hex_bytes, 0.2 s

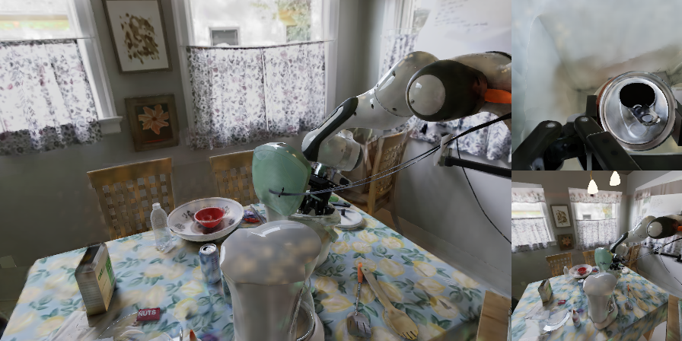R 150 560 866, -35 90 -24, -56 0 83, 55. Camera 701, -2 37 93, 100 6 0

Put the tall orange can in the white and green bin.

8037FC7FD8008008005E4
